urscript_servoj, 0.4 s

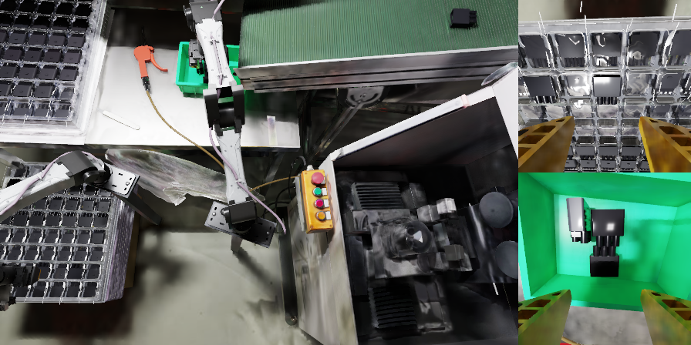R joints 32 145 151 -87 2 8, 436 39 118, 15 7 -99, 41 -91 0, 66. L joints 154 158 93 -27 1 -43, -370 412 -219, 4 -1 -100, -29 96 -2, 62. Camera -161 -247 956, 34 2 -94, 32 -94 10
servoj([0.5605, 2.5328, 2.6432, -1.5193, 0.0262, 0.1372]) # right
rq_move(77) # right
servoj([2.6868, 2.7537, 1.6154, -0.4754, 0.0186, -0.7504]) # left
rq_move(86) # left

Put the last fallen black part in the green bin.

servoj([0.5691, 2.5767, 2.8501, -1.6170, 0.0215, 0.1003]) # right
rq_move(76) # right
rq_move(84) # left
